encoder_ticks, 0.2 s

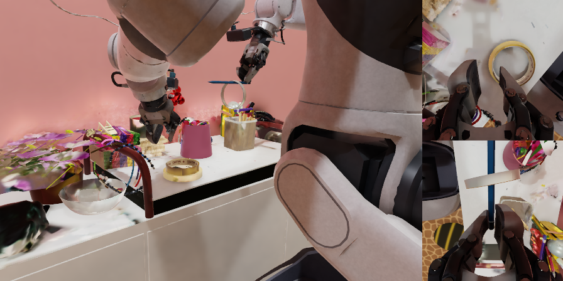R joints -23 -48 17 -101 -12 -35 73, 394 -55 230, -1 45 -89, 100 4 0, 7. L joints 100 -48 -77 -107 54 -31 -48, 366 239 98, 37 -44 -82, -76 -65 0, 25. Camera -312 627 279, 76 -60 -24, -61 -79 1
1781,1500,2240,900,1908,1651,2884,7,3186,1504,1175,830,2661,1698,1498,25

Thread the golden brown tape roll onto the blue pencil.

1801,1515,2239,899,1931,1644,2891,0,3182,1495,1185,841,2676,1698,1509,26
